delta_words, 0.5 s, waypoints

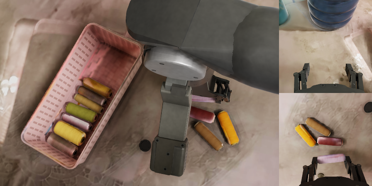R -34 639 147, 0 100 0, -98 0 21, 55. L -587 452 197, 45 60 67, 84 -1 -55, 72. Camera 692, -19 95 23, 98 20 0

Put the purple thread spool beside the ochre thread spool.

R left 165 up 58 away 47 cw 18 close 7 L open 1
